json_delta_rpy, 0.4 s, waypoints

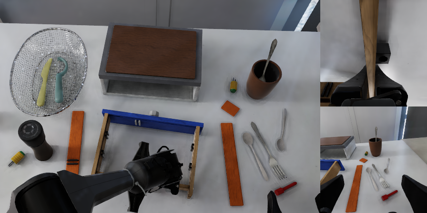R 180 -292 167, 97 3 -25, 1 -100 -9, 100. L 253 70 25, 16 39 -91, -98 12 -12, 9. Camera 5 7 861, 49 -1 -87, 2 -100 3

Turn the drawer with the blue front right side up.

{"right": {"position": {"x": 3.4, "y": -1.3, "z": 12.0}, "rotation": {"roll": -2.1, "pitch": -1.8, "yaw": 0.1}, "grip": 0.58}, "left": {"position": {"x": 6.0, "y": -0.5, "z": 66.0}, "rotation": {"roll": -8.3, "pitch": -8.3, "yaw": 1.5}, "grip": 0.00}}
